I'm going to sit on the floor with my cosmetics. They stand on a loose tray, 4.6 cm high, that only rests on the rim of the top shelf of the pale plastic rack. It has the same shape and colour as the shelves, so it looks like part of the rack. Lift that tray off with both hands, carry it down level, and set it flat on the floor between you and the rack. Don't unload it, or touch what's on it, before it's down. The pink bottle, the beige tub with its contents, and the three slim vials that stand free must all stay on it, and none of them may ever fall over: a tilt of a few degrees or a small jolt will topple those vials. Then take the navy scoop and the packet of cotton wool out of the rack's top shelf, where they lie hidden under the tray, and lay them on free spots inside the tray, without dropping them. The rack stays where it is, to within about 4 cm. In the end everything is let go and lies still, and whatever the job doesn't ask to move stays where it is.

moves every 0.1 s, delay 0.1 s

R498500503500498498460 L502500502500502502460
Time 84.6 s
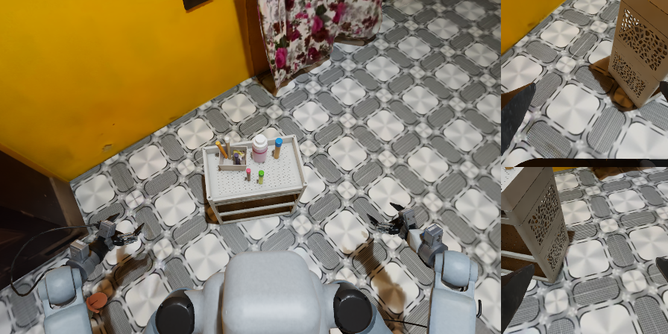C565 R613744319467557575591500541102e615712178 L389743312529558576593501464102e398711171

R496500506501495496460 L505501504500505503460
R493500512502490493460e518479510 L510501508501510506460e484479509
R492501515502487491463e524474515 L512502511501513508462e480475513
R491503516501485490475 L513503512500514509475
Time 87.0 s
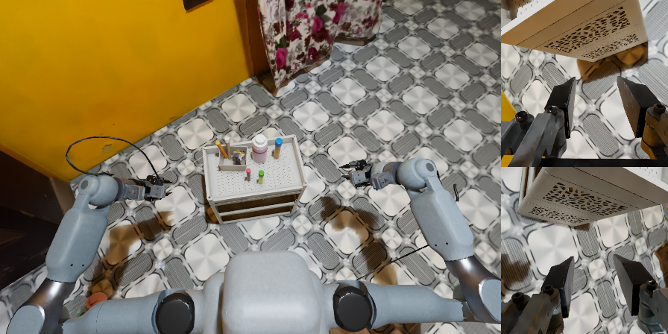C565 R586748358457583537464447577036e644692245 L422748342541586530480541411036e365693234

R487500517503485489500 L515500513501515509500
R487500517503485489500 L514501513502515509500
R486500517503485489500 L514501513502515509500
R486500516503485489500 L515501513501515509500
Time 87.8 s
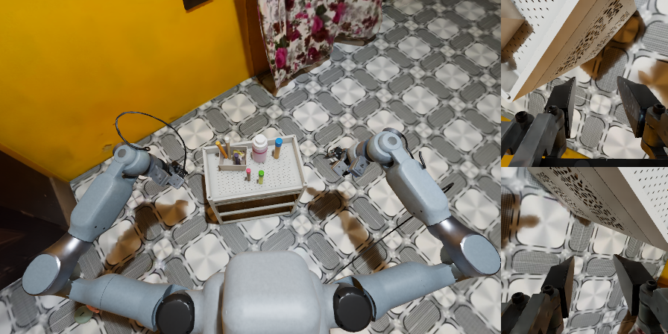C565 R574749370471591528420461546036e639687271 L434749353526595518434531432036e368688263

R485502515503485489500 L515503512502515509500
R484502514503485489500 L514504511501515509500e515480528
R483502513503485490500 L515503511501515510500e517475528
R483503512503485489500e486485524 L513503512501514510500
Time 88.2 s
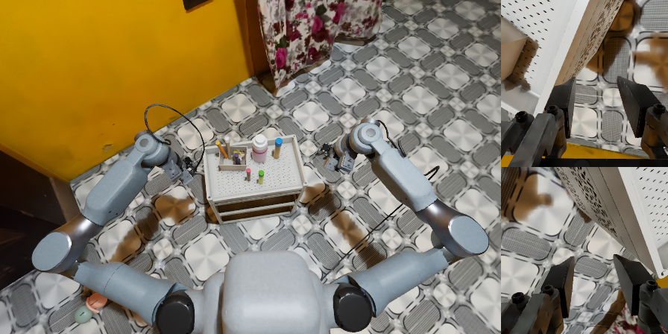C565 R567750376480594528407473524036e634683282 L440750358517597515417522449036e374683275

R483503512502485489500e485483524 L514503512501514510500
R483502510502485489500 L513504511501514510500
R485502510503487491500 L514503510501513508500e519475520
R489502506502491494500 L509503507500509506500e515473512
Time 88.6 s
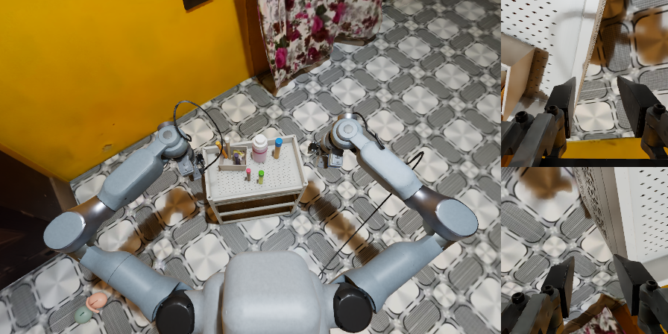C565 R560751380488595529401487503036e628679290 L447752362507599514406511468036e380677285

R491503504501493495500 L504502505501506505500
R492503504501493495500e490487510 L505502505501506504500
R492503503501494495500e491486509 L506502504500506504500e513481508
R496500503501496495500 L505502504500505504500e513477506
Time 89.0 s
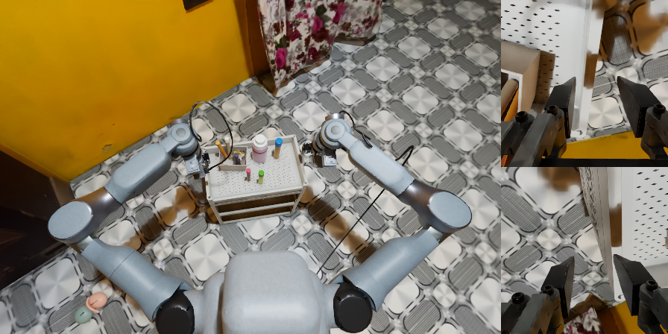C565 R557752381492595529400494493036e624676294 L449752364503599514403506477036e385671289

R495500502501496497500 L501500504501504504500
R497500502500497498500 L501501502
R497500501500497498500e493482502 L503501502500502501500
R497500502501497497500 L504501502500503502500e511482503
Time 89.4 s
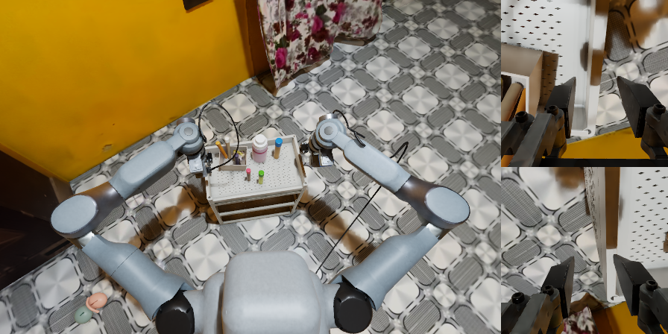C565 R555752382493595530401497489036e622673296 L450752365500599514402503481036e388666291

R497500502501496497500 L504501503500504502500e513478503
R496501501500497498500e492484502 L500500502500503502500
hold
hold
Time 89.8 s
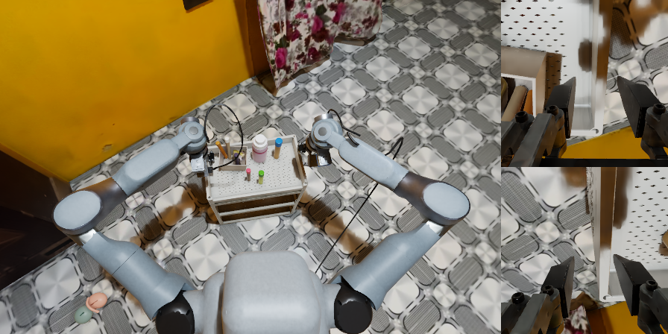C565 R554753382495595530401500484036e619667297 L451753366498599514401500485036e391661292

hold
hold
R496502503 L498503504499500500500
R492504506498500499500 L495506508498500500500
R490513507495500499500 L494515509496499500500
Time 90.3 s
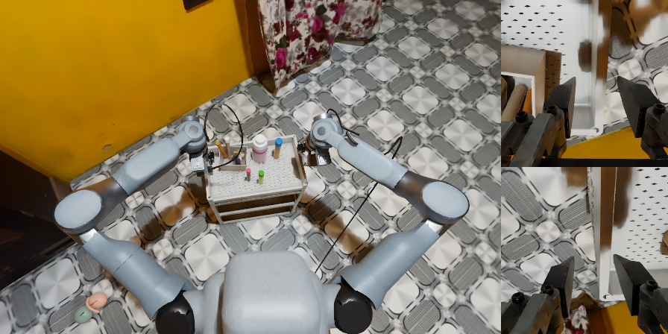C565 R552753383496596529401501484036e617666298 L450753368498599513401500485036e392661293

R492518507495500499500 L495521508495499500500e512500511
R499514505497501499500 L496517504495500500500e511497508
R501513502497501500500 L496513502497500500500
R500513500497501500500 L499512501498499499500
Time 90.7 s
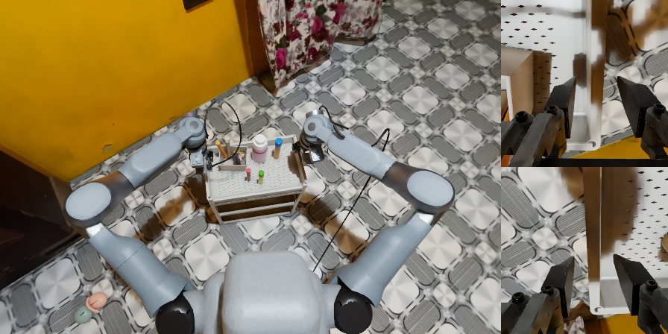C565 R549759385496597524401500485036e610662303 L449759370499600508401500485036e395661296

R501512500 L499514499497500500500
R500509501498500500500 L499511499
R500509499e491494504 L500509500498500500500
R503505500 L500506500
